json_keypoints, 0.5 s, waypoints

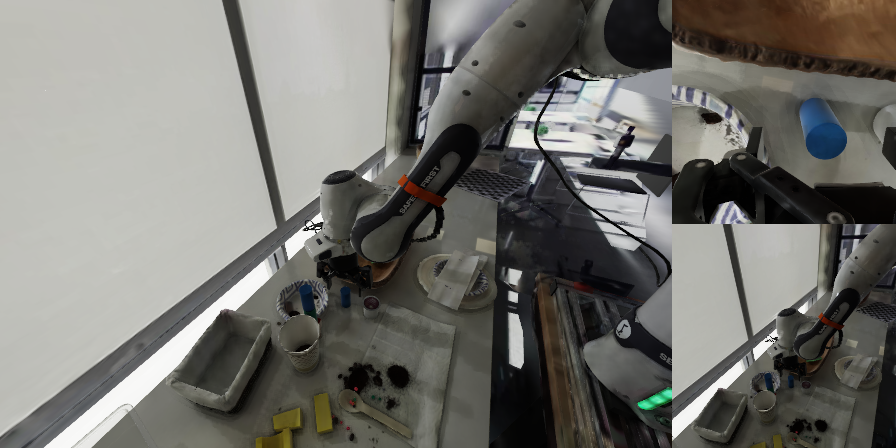R 590 89 55, 0 0 -100, -98 -20 0, 88. Camera 362 467 579, 45 -70 -56, -86 -51 -6
{"arm": {"points": [589.3, 89.2, 175.4, 642.6, 99.8, 55.5, 536.5, 78.3, 55.3]}}

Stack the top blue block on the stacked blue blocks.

{"arm": {"points": [587.6, 88.6, 177.4, 640.8, 98.6, 57.5, 534.9, 77.9, 57.3]}}
